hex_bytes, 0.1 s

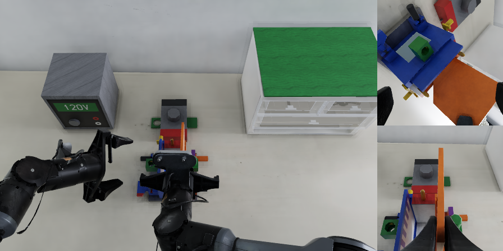R -16 646 281, 3 55 83, 100 0 -4, 6. L -156 649 283, 57 68 45, 27 -68 68, 99. Camera 865, 0 86 51, 100 0 0

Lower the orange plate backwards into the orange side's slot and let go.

7E47FF81B8088057FAFFF800800800800800800008
